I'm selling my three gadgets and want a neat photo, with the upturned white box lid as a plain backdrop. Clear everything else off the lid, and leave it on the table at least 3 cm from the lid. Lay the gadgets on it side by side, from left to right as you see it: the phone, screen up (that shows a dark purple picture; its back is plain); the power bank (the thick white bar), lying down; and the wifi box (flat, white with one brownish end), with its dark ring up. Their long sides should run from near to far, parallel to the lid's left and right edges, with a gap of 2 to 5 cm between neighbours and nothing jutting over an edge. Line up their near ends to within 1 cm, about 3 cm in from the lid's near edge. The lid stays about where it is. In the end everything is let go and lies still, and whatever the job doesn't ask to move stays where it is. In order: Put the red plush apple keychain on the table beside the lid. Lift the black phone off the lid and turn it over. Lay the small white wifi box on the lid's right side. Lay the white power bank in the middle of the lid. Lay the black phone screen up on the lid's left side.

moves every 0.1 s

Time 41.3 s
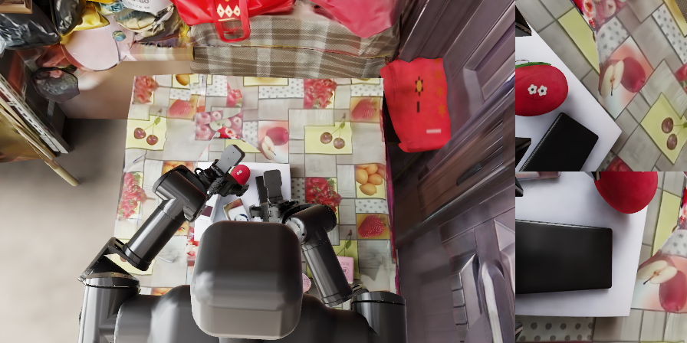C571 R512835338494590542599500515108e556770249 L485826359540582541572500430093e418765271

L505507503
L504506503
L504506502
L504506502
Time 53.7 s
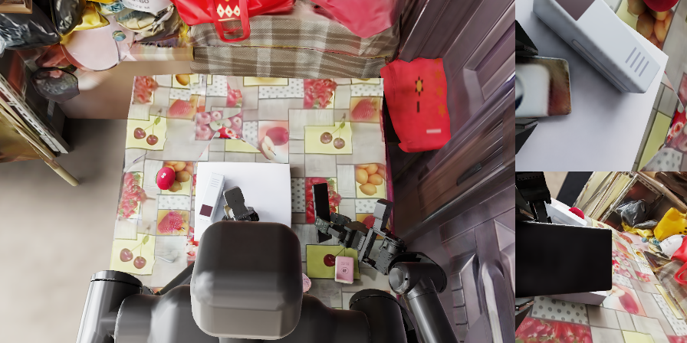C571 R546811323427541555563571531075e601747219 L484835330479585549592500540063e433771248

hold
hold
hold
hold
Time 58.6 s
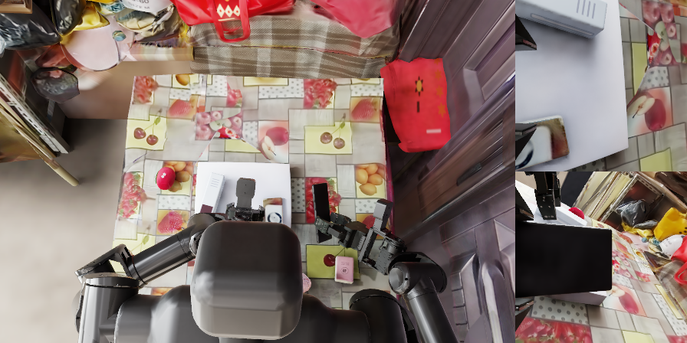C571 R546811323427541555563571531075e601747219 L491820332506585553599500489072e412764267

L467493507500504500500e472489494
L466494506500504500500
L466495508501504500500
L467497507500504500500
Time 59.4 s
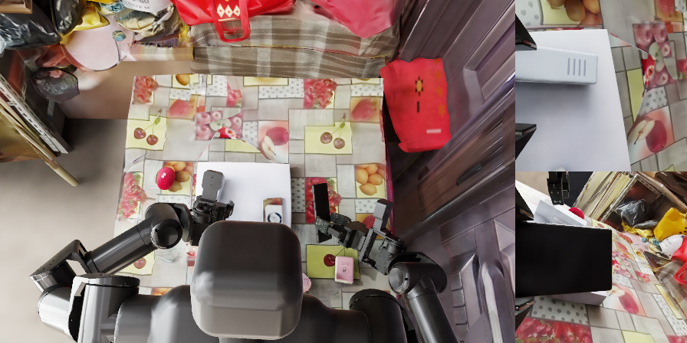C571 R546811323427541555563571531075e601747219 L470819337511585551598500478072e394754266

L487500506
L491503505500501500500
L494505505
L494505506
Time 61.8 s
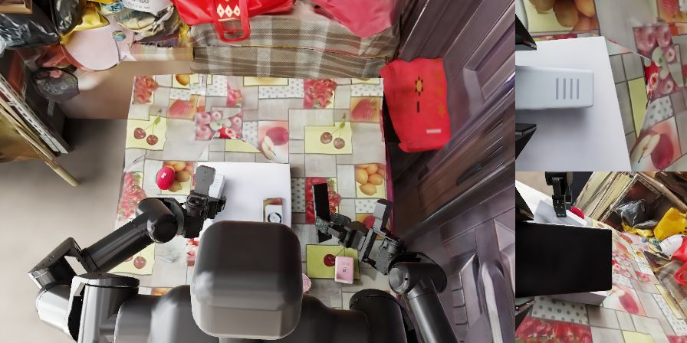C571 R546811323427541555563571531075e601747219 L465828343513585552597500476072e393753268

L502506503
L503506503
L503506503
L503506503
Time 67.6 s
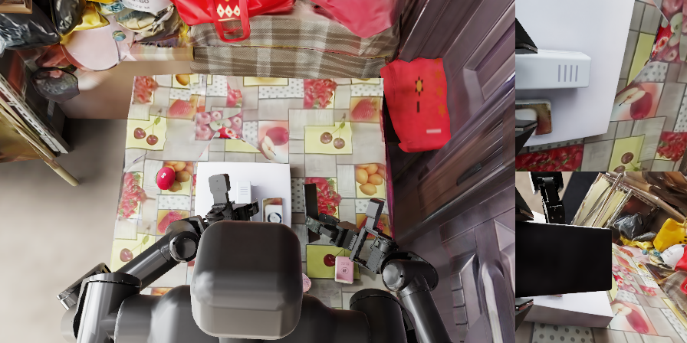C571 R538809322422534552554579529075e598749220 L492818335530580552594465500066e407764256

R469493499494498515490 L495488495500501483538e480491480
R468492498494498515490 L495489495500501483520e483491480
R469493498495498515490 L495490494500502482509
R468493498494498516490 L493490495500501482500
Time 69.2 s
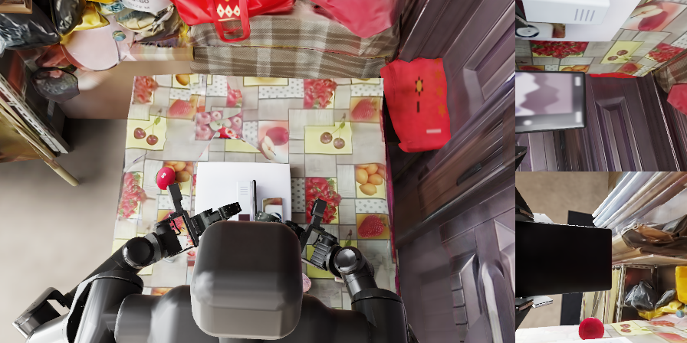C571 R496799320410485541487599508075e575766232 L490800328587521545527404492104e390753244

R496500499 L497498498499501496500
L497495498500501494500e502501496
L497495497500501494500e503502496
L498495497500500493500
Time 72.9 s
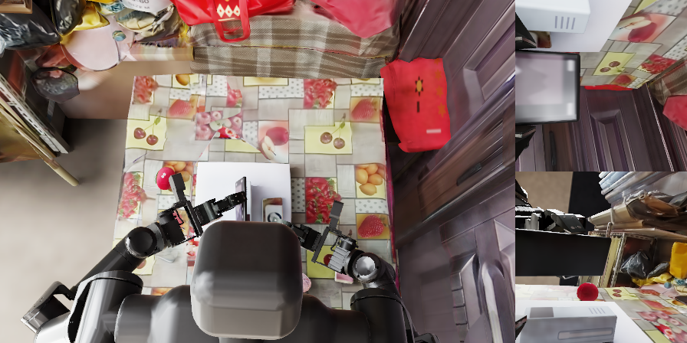C571 R508802318410509542514599510098e586759226 L490803335584529547535406495075e393756247

R517503501503501482509 L481505509499500519490
R517503502503501481507 L481506509499500518490
R516503502503502481500 L481507509500500518490
R516502503502502482500 L482509508500500518490
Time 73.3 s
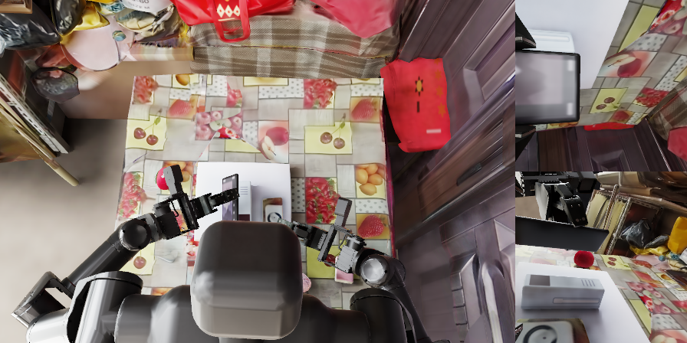C571 R515804319418535545544589512107e591755222 L481807339570554547563422497075e390753251

R516502503502501482500 L483509508499500518490
R516502503503501481500 L485511507498500519490
R515503503503501481500 L486512507499501519490e505504511
R515502503502501482500 L488513506499501518490
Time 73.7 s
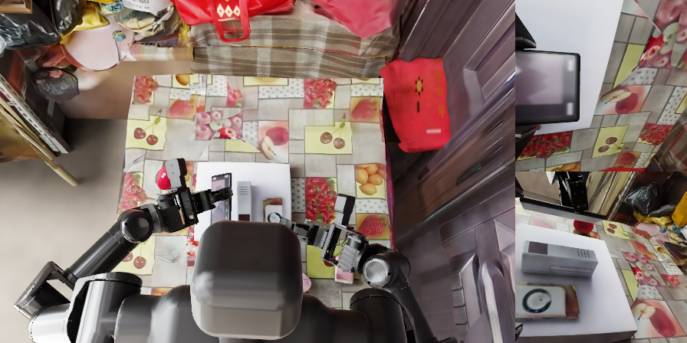C571 R522806320432555548568572513107e594753221 L474813342551573546582443499075e390753255

R515502504502501482500 L488514507499500518490
R515502505503501482500 L489517506499500518490
R514501506503501482500 L491518505498500518490
R513502505503500482500 L493519503498500518490
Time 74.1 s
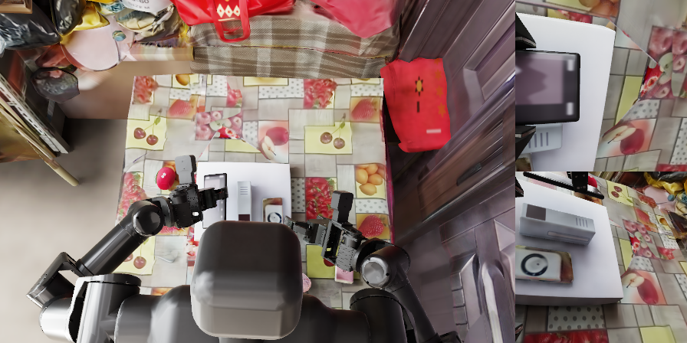C571 R529808322451570552585550513107e595753222 L469821344528585544595468501075e395756261

R513502505503500482500 L494519504499500518490
R513502505502501481500e494507507 L496521502498500518490
R512501506502501482500e492508508 L497521501498500518490
R510499507503500485500 L500519500498501513490
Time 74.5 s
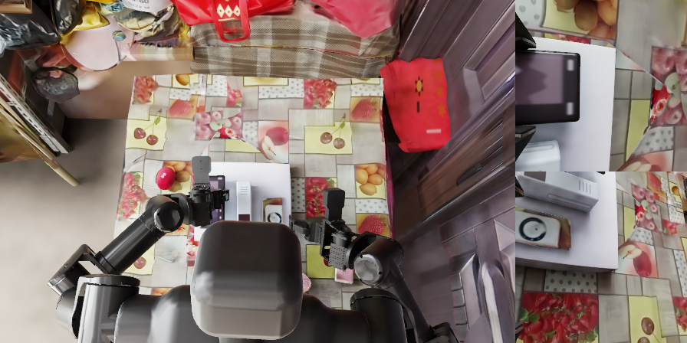C571 R535809324473579554596524512107e594755225 L466829345505590543600494502075e403760266

R509500505502500487500 L501517500499501507490
R506501503502500489500 L499514501500500505490
R502500503501500494500 L499509499
R503500502500500496500 L500504499
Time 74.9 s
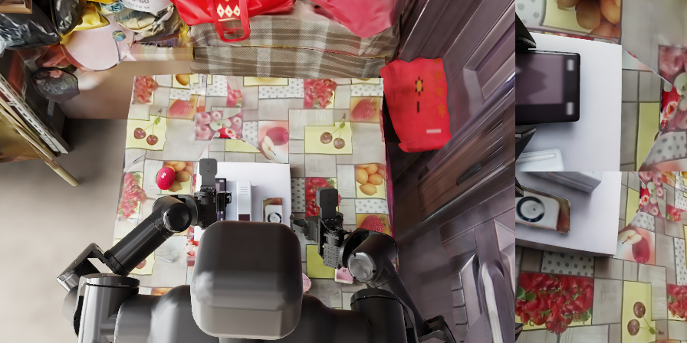C571 R538809326484581556599511512107e593756228 L466834345500590543600500501075e406762268

R506501503501500495500
R506502503501500494500
R506502502500500494500
R506502503501500495500
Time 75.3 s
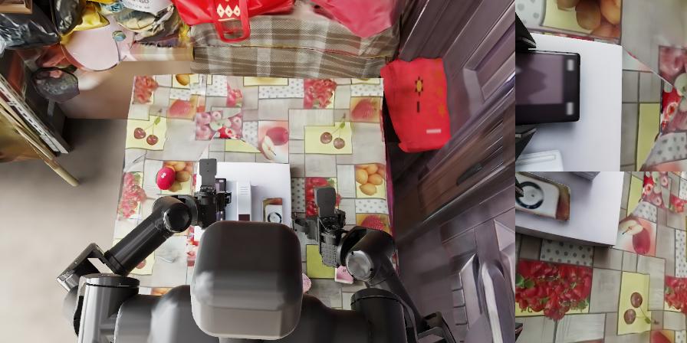C571 R541810327491582557599502512107e592757230 L466834345500590543600500502075e406762268

R505501503501500496500
R503501501
hold
hold
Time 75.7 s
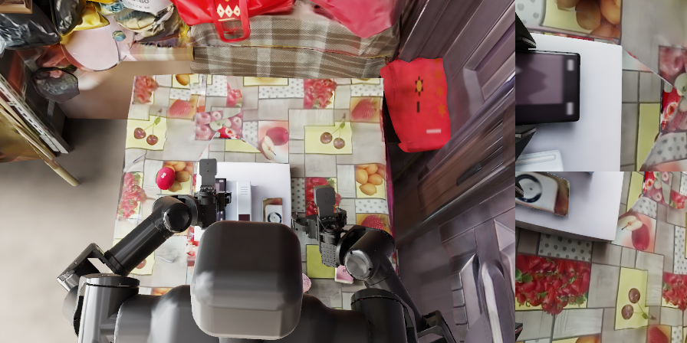C571 R542810327493582557599500512107e592757230 L466834345500590543600500501075e406762268

hold
L499503500
L499506500
L499507500
L500505499
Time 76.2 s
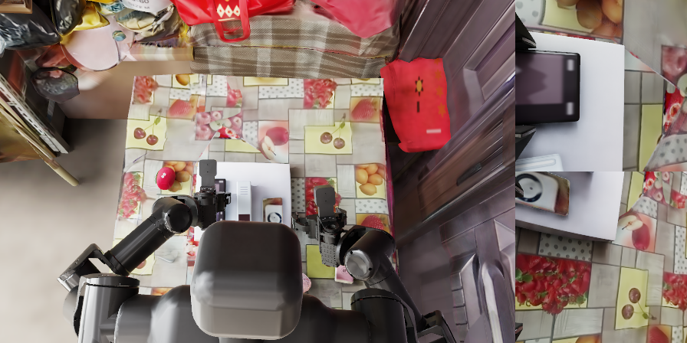C571 R542810327493582557599500512107e592757230 L466836345500590543600500501075e407762268

L500502500499500500514
L500501500499500500511
L500500500500500501509
hold
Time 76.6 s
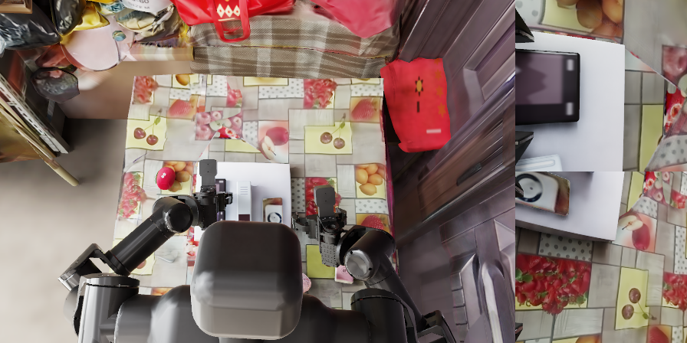C571 R542810327493582557599500512107e592757230 L466836345499591542600500502085e407762268

hold
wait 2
L499488497
L499476494
L490473494502503499500
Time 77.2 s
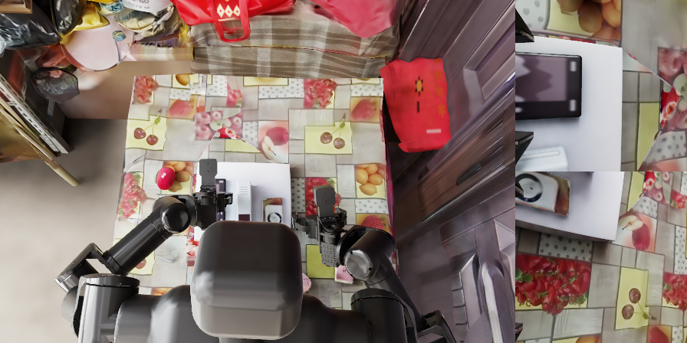C571 R542810327493582557599500512107e592757230 L466830344500590543600500501085e404760267

L483476492504505499500
L476479491504506500523
L476481490504506500523
L472483491504505501516
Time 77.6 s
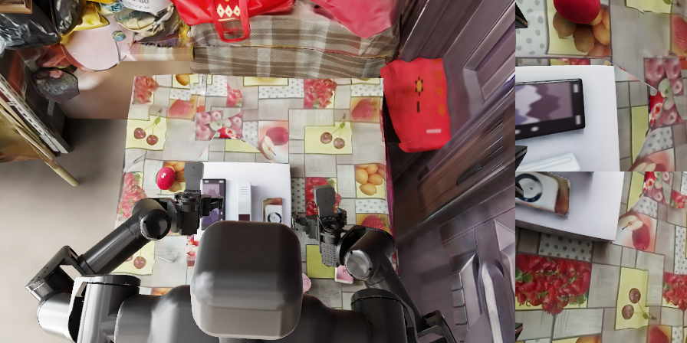C571 R542810327493582557599500512107e592757230 L457821340505588548600499492105e392753262

L473484491504505500500
L472485492505506500500
L471486491505506500500
L482492493502503500500
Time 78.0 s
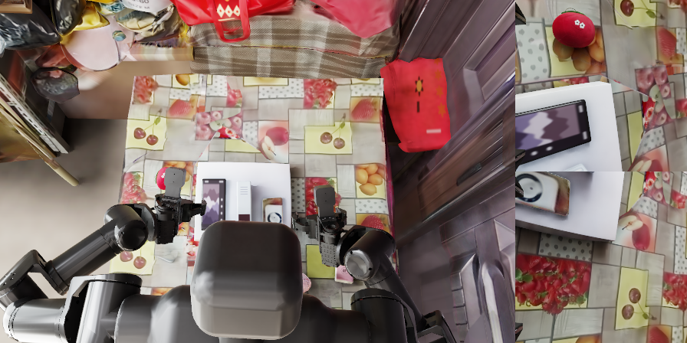C571 R542810327493582557599500512107e592757230 L447816337509585552599499484107e380742258

L484493495502502501500e488485491
L484492495502503500500e486482491
L482493495502503500500
L488495497
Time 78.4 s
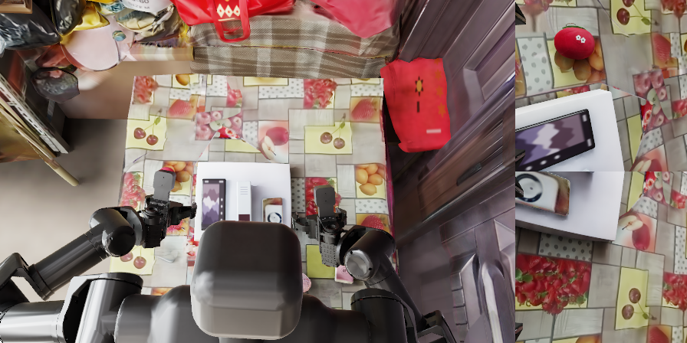C571 R542810327493582557599500512107e592757230 L441813335512583554598500480107e374735255

L490496497501501500500
L491495498501501500500
L491496498501501501500
L493497499501501500500
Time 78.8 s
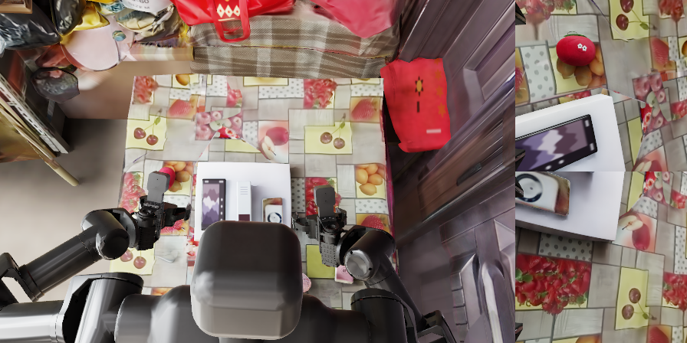C571 R542810327493582557599500512107e592757230 L438812334512583555598500478107e372730255

L493497499501501500500
L492496499501501500500
L492496498
L495498499
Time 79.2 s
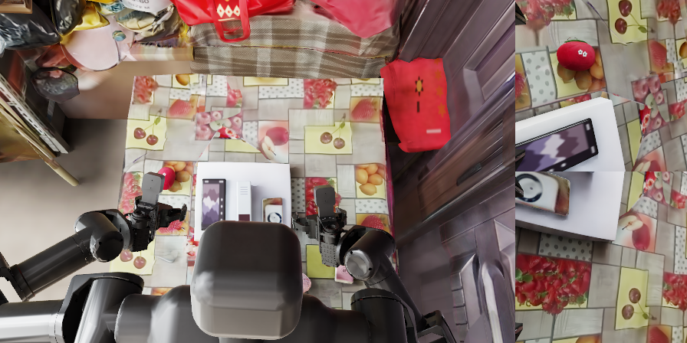C571 R542810327493582557599500512107e592757230 L435810334513582555597500477107e370726254

hold
hold
hold
hold
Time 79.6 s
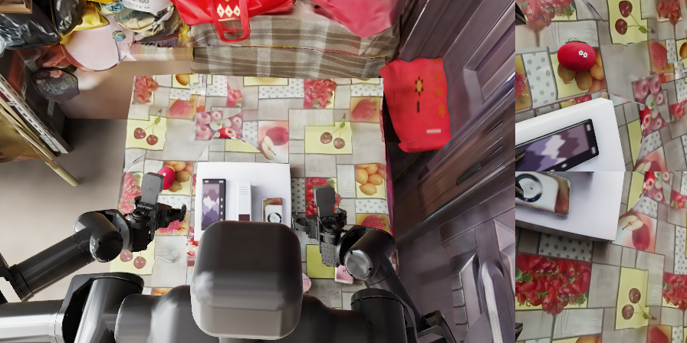C571 R542810327493582557599500512107e592757230 L435810334513582555597500477107e369726254

hold
hold
hold
hold
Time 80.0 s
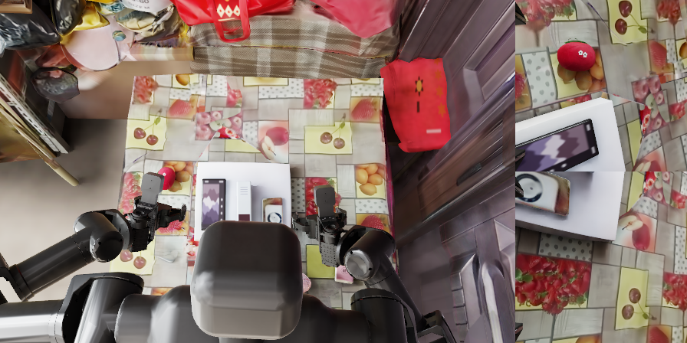C571 R542810327493582557599500512107e592757230 L435810334513582555597500477107e369726254

hold
hold
hold
hold
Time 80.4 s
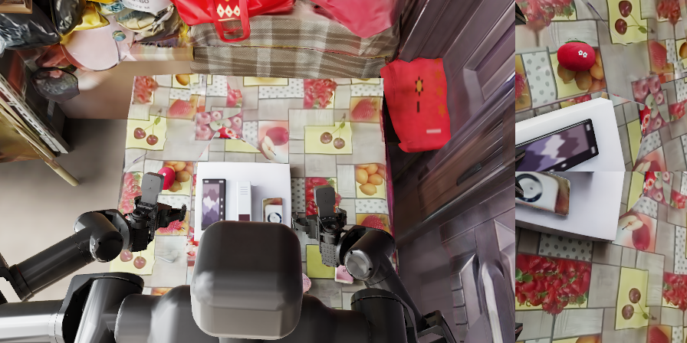C571 R542810327493582557599500512107e592757230 L435810334513582555597500477107e369726254

done
